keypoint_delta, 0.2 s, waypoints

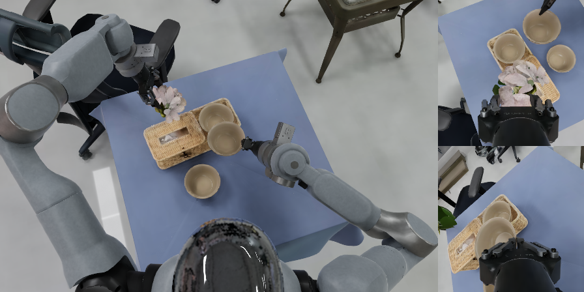R 70 1146 493, -33 78 53, 88 46 -13, 4. L -185 1076 608, 28 96 -3, -9 0 -100, 62. Camera 1307, -1 92 38, 100 1 0

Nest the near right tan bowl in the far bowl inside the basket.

R483503552504501500496497501 L500500500501500506500500494
